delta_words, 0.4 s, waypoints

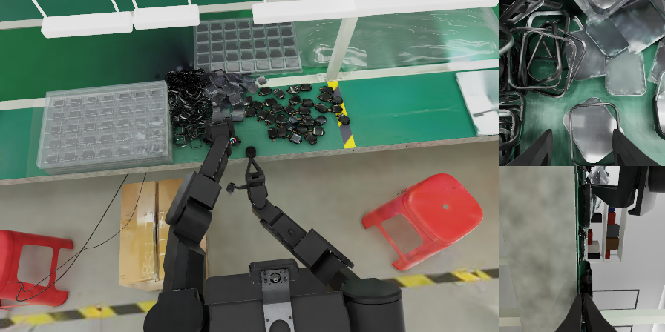R -9 1162 497, -17 0 99, 1 -100 0, 2. L -133 1150 643, -12 79 60, 98 1 18, 43. Camera 1165, -1 92 38, 100 2 0

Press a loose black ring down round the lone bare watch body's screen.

R right 0 close 2 L left 2 up 11 near 4 ccw 1 open 1
